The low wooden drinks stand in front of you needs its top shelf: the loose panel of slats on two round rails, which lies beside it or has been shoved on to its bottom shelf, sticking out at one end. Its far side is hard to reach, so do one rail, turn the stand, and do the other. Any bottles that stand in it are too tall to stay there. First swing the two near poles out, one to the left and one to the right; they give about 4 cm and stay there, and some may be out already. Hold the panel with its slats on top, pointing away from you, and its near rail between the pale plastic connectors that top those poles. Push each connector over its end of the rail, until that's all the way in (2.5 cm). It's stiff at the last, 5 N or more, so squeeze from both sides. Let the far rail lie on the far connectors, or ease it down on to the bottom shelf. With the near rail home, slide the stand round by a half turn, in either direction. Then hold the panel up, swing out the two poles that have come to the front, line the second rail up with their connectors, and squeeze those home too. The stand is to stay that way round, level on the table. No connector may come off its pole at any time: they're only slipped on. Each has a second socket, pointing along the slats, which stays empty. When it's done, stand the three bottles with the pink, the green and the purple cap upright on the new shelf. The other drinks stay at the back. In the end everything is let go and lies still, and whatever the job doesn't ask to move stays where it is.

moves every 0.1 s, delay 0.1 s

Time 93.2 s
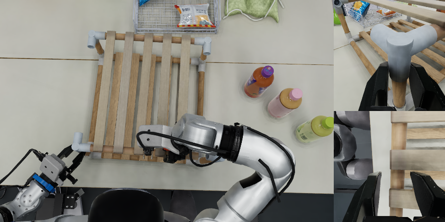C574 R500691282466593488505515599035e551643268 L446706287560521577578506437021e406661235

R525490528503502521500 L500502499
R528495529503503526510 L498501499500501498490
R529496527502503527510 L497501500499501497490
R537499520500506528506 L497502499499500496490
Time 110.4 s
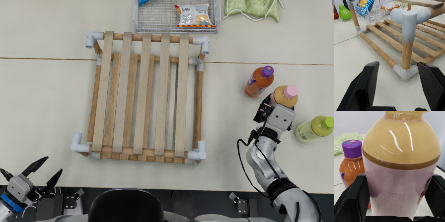C574 R572693316542521589591498458054e568664240 L429704275561522576577507436046e407660233

R437455508503480502490
R435456511503479501490e499491505
R434461514503478501490
R434463515503477500490
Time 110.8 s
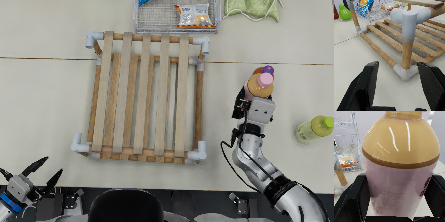C574 R551681320519521596598500481053e568659242 L429704275561522576577507436046e407660233

R434465517503476500490
R435471517501476499490
R435477519500475499490
R437483520499476499490
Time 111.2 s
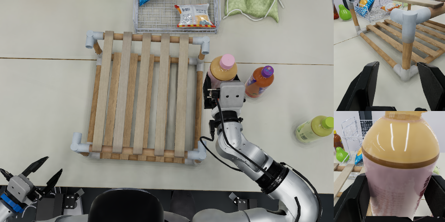C574 R529670326492518598600501508053e566663251 L429704275561522576577507436046e407660233

R437487521499476499490
R436486521500476499490
R436488522501476499490
R437487522502476499490
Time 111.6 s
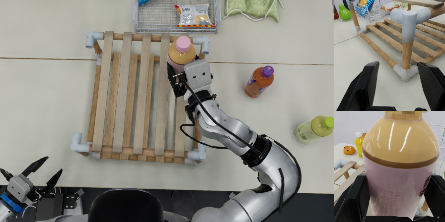C574 R503666333458521588591502542053e556666267 L429704275561522576577507436046e407660233

R437489521503477500490
R438491520503479500490e456498529
R442496516503482500490e457500524
R447497513503484500490
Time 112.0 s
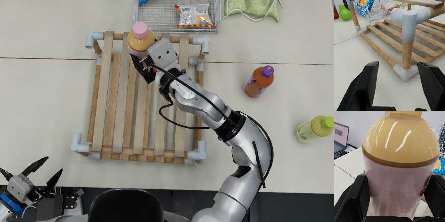C574 R480667340435522573575504566053e543666278 L429704275561522576577507436046e407660233

R457498508504489500490
R460499504505491501504
R471500500505494502490
R478500499505496502493
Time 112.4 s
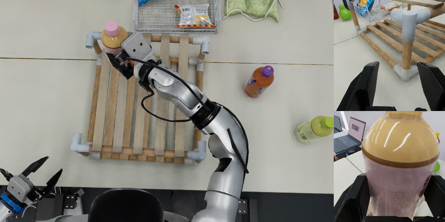C574 R469672342429524566568504573053e533667282 L429704275561522576577507436046e407660233

R487499499506498502493
R491502498505498502493
R494499498505498502490
R493501497503498501490
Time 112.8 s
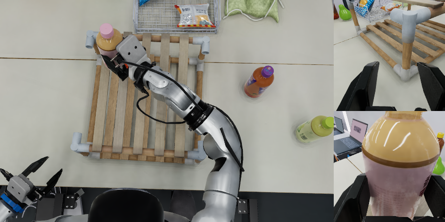C574 R466674343428519566568503573053e531669282 L429704275561522576577507436046e407660233

R493501497
R493502497
R494502497
R494502497500498498504
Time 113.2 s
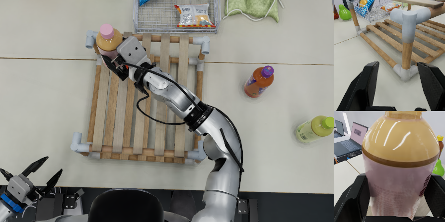C574 R466674343427517566568502574053e531670282 L429704275561522576577507436046e407660233

R494501496
R494501496500498498490
R494501496
R495501497
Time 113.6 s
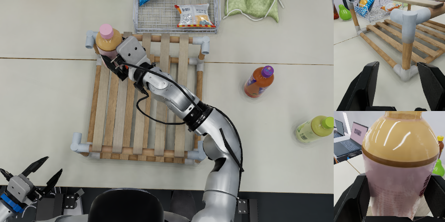C574 R465674343427518566568502574053e531670282 L429704275561522576577507436046e407660233

R495501497500499499504
R496501497
R498501498500499500490
R498501498
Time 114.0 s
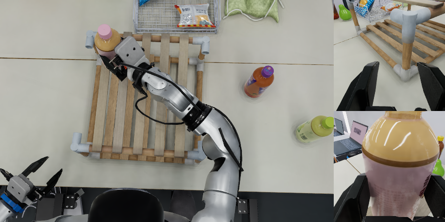C574 R465675343427518566568501574053e531670282 L429704275561522576577507436046e407660233

R498501498
hold
hold
hold
R500500500500500500528
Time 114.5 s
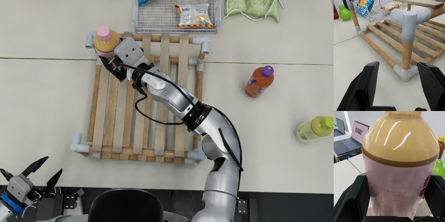C574 R464675342427518566567501574053e530670282 L429704275561522576577507436046e407660233

R500500500500500500528
R501498501500501501519
R503493504502502502500
R508492499502502502500
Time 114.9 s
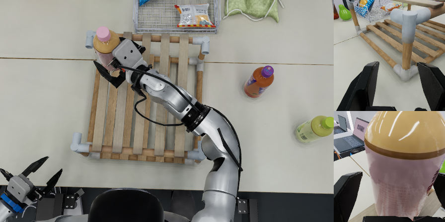C574 R463677341426520564565501576079e531670282 L429704275561522576577507436046e407660233

R513492493
R524492482
R531491474
R542494473
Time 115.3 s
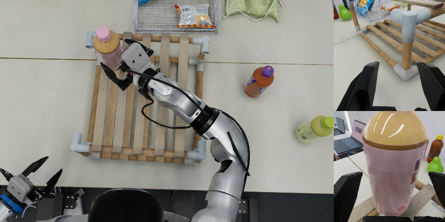C574 R470675338427519566567500574079e537671279 L429704275561522576577507436046e407660233

R546499475501499502500
R555508482502499503500
R559511487504499505500
R564513489505501505500
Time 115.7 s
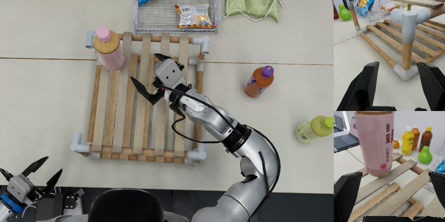C574 R489679331428519567568502573079e553673269 L429704275561522576577507436046e407660233

R565514489507501504500
R565516486506502503500
R565516484506503503500
R566517482505506502500e514501461
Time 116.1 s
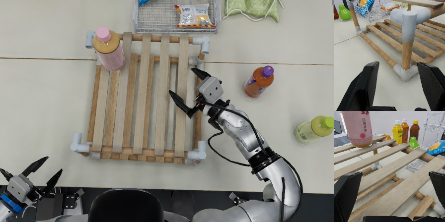C574 R515690324429514569570504571079e564675252 L429704275561522576577507436046e407660233

R565519481505508502500e509502464
R567519483504512500500
R569519484503516499500
R571521490501522498500
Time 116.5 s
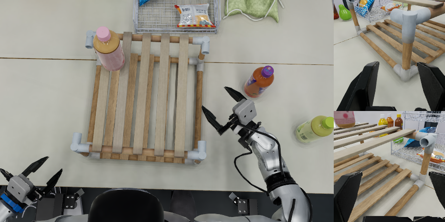C574 R535698317436513576577505564079e567675241 L429704275561522576577507436046e407660233

R574522495500526498500
R574522505499530497500
R573524510497533497500
R560520512497529497500
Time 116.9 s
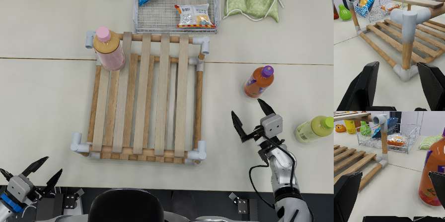C574 R560708315466515593594503534079e567678236 L429704275561522576577507436046e407660233

R547516510497523498500
R528512504496513498500
R515509499496506499500
R507505497497503499500
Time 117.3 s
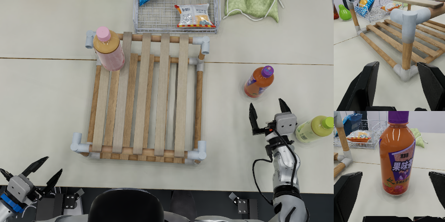C574 R570710318483516597599502517079e566681237 L429704275561522576577507436046e407660233

R506503497
R506503497
R506504497
R505503497
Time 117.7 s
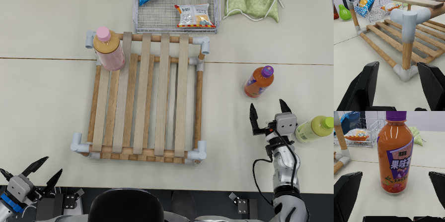C574 R571711318484517597599502516079e566680237 L429704275561522576577507436046e407660233

R503503498
R501501499
hold
hold
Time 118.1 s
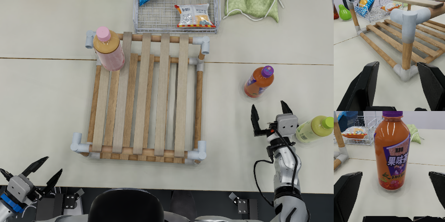C574 R572712318485518597599502515079e566681238 L429704275561522576577507436046e407660233

R499501506
R498502512
R496505525
R494510532
R494513537
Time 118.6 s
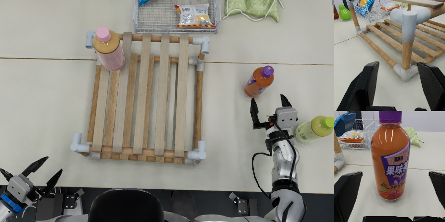C574 R571711324486516598599503513079e564682242 L429704275561522576577507436046e407660233

R495516534497499498500
R497515526497499498500
R498513518497499498500
R499510508497499498466
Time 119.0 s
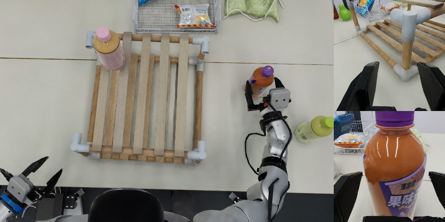C574 R570713337486516598599504513079e558687255 L429704275561522576577507436046e407660233

R498506504498499498466
R497501501499499498478
R497500501499499498486
R494490502499498498486
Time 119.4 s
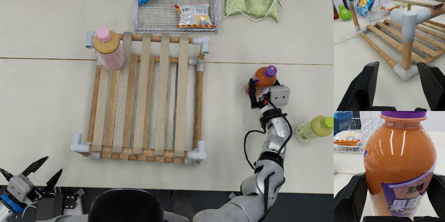C574 R570715338486517598599503513060e556686258 L429704275561522576577507436046e407660233

R493481503499497499486
R483464507501494499490
R474448513504491500490
R462438516505488501490
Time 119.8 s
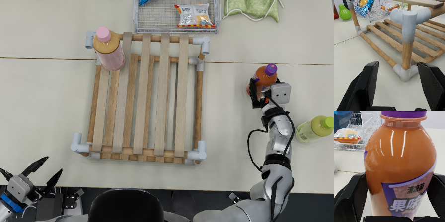C574 R569710338484522596599501516060e560683255 L429704275561522576577507436046e407660233

R455437516503487502490
R447436513504486502490
R445437510504487501490
R442442506504488501490
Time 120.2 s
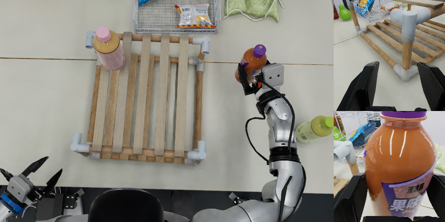C574 R555692342470522593595502530060e563674256 L429704275561522576577507436046e407660233

R441442503504488501490
R437446499504488502490
R436449497504489502490
R433457494504490502490
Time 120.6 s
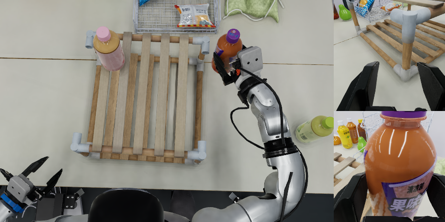C574 R535677343458523588591502542060e562668259 L429704275561522576577507436046e407660233

R431463492504490502490e484500523
R436475491504491502490e483505522
R443482491504492502490
R461489495506496501490
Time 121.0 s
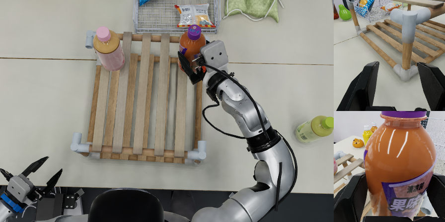C574 R513671341449524582585503552060e558668266 L429704275561522576577507436046e407660233

R471496496506496502490
R484502498505498502490
R492500501506499502490
R495499501505499501490
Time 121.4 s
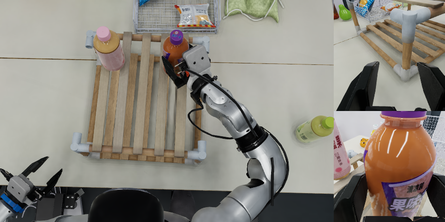C574 R505674340446522581583503555060e555671268 L429704275561522576577507436046e407660233

R495502501504499500490
R496503500
R496503500
R496503500
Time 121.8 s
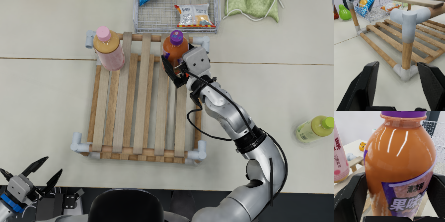C574 R505674340446518582584502555060e555673268 L429704275561522576577507436046e407660233

R496502500
R497502500
R497502500
R497502500
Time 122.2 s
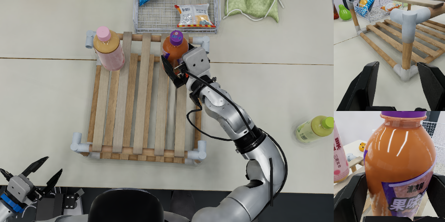C574 R505674340446518582584502555060e555673268 L429704275561522576577507436046e407660233

R497502500
R498502499
R499502499
R499502499
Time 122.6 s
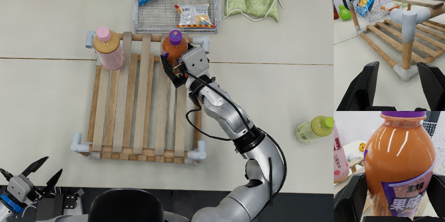C574 R504674341446518582584501555061e555673268 L429704275561522576577507436046e407660233

R499502499
R499502499
R499502499
hold
R499501500500500500521
R499501500500500500521
R500498500501501501515
R502486503505501503500
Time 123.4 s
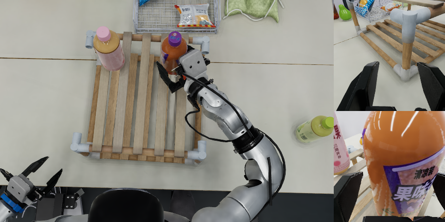C574 R503678340446522581583502555079e555674268 L429704275561522576577507436046e407660233

R506485497504501502500
R511488491503501501500
R518491477
R522492466
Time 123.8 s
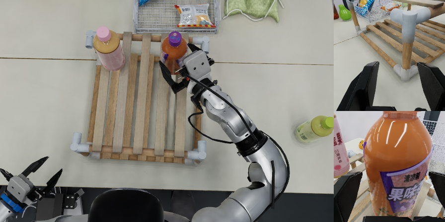C574 R506675338446519582584500555079e558673265 L429704275561522576577507436046e407660233

R532495466502500504500
R537499471503499506500
R546509480506500507500
R553515486509501508500
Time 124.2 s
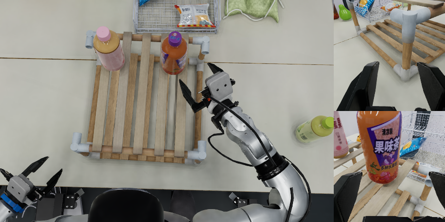C574 R519679326448520583585503553079e566671250 L429704275561522576577507436046e407660233

R557521486511504507500
R560525483511506505500
R556526474510507504500
R555528468509508503500
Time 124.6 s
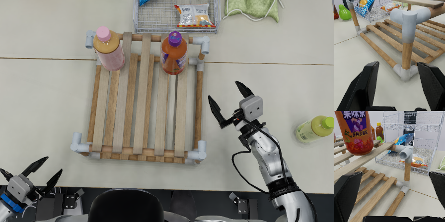C574 R539691319451509587587507549079e568674236 L429704275561522576577507436046e407660233

R553528461507510502500
R552527458506512501500
R553526455503515500500e489513465
R554525454501518499500e488512467
